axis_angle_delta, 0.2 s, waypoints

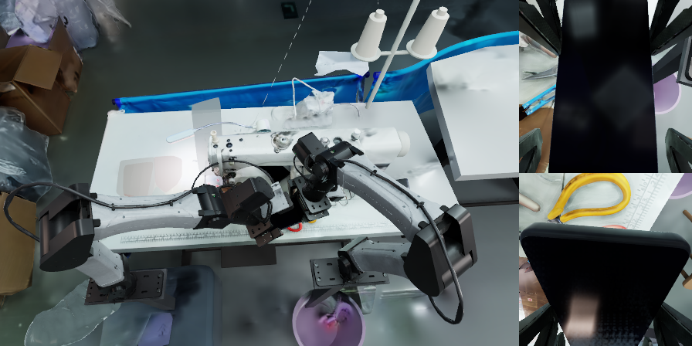R 156 -178 118, -4 26 -97, -95 -32 -5, 75. L 134 -99 114, 18 -57 -80, -95 -31 0, 98. Camera -154 -46 851, 50 -3 -86, -7 -100 0

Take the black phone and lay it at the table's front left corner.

right position: 0.0 0.0 0.0; rotation: -0.78 0.48 0.40 0.1; gripper: 5.9
left position: 0.0 -0.1 0.0; rotation: 0.54 0.34 -0.77 0.1
